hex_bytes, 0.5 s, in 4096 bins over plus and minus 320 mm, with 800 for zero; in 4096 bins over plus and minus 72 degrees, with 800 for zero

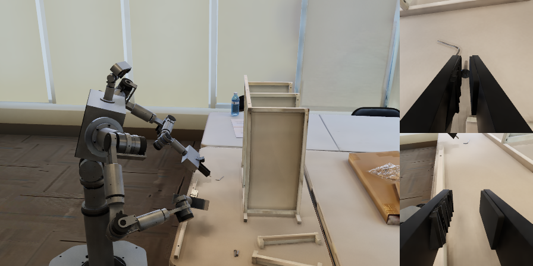R -12 929 1612, 22 53 82, 96 4 -29, 32. L 38 948 1972, 70 71 4, -6 12 -99, 9. Base. Head -20 45. Camera 996, 0 34 94, 100 0 0

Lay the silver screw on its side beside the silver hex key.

7CDB1970A5E677D9B093380F6828FA9259EE641FFF800800800800800
